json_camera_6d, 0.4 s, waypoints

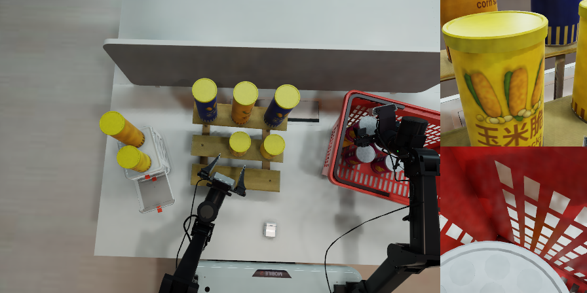R 490 -63 904, -13 -41 90, 98 -20 5, 67. L 36 58 904, 42 -88 23, 91 41 -8, 87. Camera 1079, -1 -19 -98
{"right": {"position": [0.490, -0.063, 0.904], "rotation": [-0.163, -0.889, -0.428, 0.978, -0.202, 0.048], "gripper": 0.067}, "left": {"position": [0.036, 0.058, 0.904], "rotation": [0.022, -0.243, -0.970, 0.909, 0.409, -0.082], "gripper": 0.087}}

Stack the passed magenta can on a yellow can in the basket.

{"right": {"position": [0.494, -0.067, 0.896], "rotation": [-0.163, -0.879, -0.448, 0.980, -0.195, 0.026], "gripper": 0.025}, "left": {"position": [0.035, 0.056, 0.902], "rotation": [0.018, -0.235, -0.972, 0.911, 0.405, -0.081], "gripper": 0.087}}
